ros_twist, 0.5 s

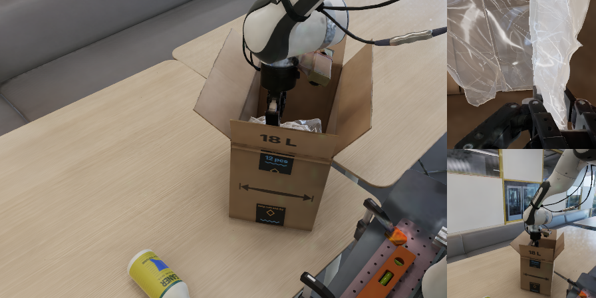R 461 -60 232, -13 13 -98, -46 87 17, 22. Camera 78 534 877, 47 -53 -71, -75 -67 0

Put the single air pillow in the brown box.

twist: {linear: {x: 0.000, y: -0.002, z: -0.122}, angular: {x: 0.00, y: -0.01, z: 0.00}}
gripper: {position: 0.000}
